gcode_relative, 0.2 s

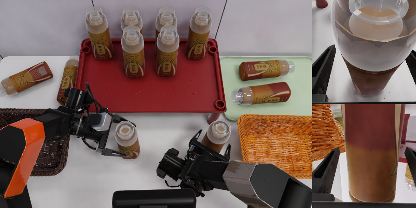R 280 -186 81, 79 -46 -41, 51 86 2, 87. L 276 68 96, -17 -93 -33, -98 19 -1, 87. Camera -3 -1 862, 46 -1 -89, -1 -100 1

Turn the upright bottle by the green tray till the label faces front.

T1 G91 G1 X-5.2 Y3.0 Z3.8 A3.0 B2.9 C0.9 S88.0
T2 G91 G1 X2.0 Y3.1 Z2.6 A0.1 B-0.2 C2.2 S88.5
